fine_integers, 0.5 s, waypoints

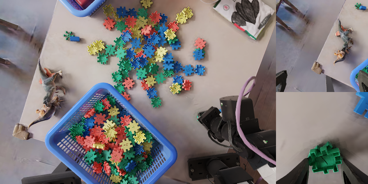R 182 -294 22, 0 0 -100, -82 -57 0, 39. L 270 352 314, 48 1 -88, -1 -100 -1, 90. Camera 350 -29 550, -7 -5 -100, -12 -99 6
18193,-29420,2232,27834,-14545,-66,3878,27048,35201,31388,-30356,139,-7690,8960

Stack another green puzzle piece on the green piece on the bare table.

18085,-29298,2104,27754,-14555,-210,5378,27054,35191,31395,-30359,143,-7696,8960
